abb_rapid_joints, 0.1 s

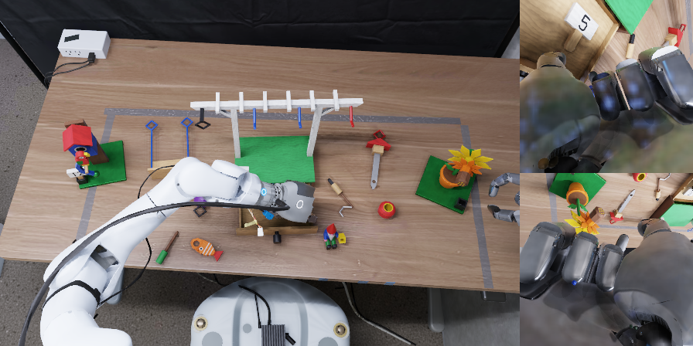R joints -132 -60 68 -111 15 15 27, 399 -423 281, 12 52 -85, -95 30 4, 21, tips -45 -151 233, -41 -177 233, -20 -146 137, 1 -146 132, 19 -154 122. L joints 22 34 50 -104 85 -57 -15, 437 -38 65, 37 3 -93, 8 -100 0, 43, tips -38 143 234, -36 196 235, -8 146 136, 12 148 131, 31 153 121. Camera 26 25 1133, 43 2 -90, 5 -100 0
T_ROB_R: MoveAbsJ [-131.7,-59.7,68.2,-111.1,14.8,15.2,26.9], vmax, fine, tool0;
T_ROB_R: g_MoveTo 21.0;
T_ROB_R: Set_thumb [-44.6,-150.7,233.3];
T_ROB_R: Set_index [-41.4,-176.9,233.3];
T_ROB_R: Set_middle [-20.3,-145.7,137.1];
T_ROB_R: Set_ring [0.6,-146.2,131.6];
T_ROB_R: Set_little [19.5,-153.7,122.0];
T_ROB_L: MoveAbsJ [21.8,34.2,49.7,-103.8,84.7,-56.9,-14.6], vmax, fine, tool0;
T_ROB_L: g_MoveTo 43.2;
T_ROB_L: Set_thumb [-37.8,143.5,234.2];
T_ROB_L: Set_index [-36.4,195.9,235.2];
T_ROB_L: Set_middle [-7.8,146.1,136.2];
T_ROB_L: Set_ring [12.4,147.9,130.5];
T_ROB_L: Set_little [31.0,153.5,120.7];

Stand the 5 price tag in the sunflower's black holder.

T_ROB_R: g_MoveTo 21.8;
T_ROB_R: Set_thumb [-44.3,-151.6,232.9];
T_ROB_R: Set_index [-41.1,-176.2,233.0];
T_ROB_L: MoveAbsJ [21.6,34.4,49.8,-103.7,84.6,-56.8,-14.6], vmax, fine, tool0;
T_ROB_L: g_MoveTo 45.6;
T_ROB_L: Set_thumb [-37.7,143.7,234.1];
T_ROB_L: Set_index [-36.3,195.5,235.1];
T_ROB_L: Set_middle [-7.9,146.2,136.1];
T_ROB_L: Set_ring [12.5,147.8,130.6];
